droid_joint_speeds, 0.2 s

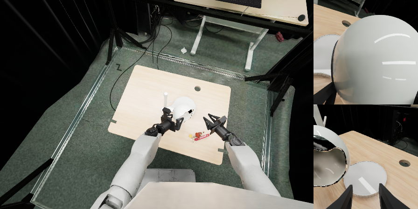R joints 13 -16 6 67 -14 23 33, 467 -226 181, 81 55 -22, 54 -84 -8, 35. L joints -6 6 -24 -67 24 4 24, 467 -50 166, 61 -69 -39, -49 -71 50, 75. Torso joints -65. Base. Camera 164 61 1064, 40 2 -92, 1 -100 -1

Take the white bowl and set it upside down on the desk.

[0.00, -0.37, 0.10, 0.09, 0.22, -0.13, 0.26, 0.60, -0.22, 0.27, -0.12, -0.25, -0.45, -0.22, -0.33, 0.62, 0.000, 0.000, 0.000, 0.00]
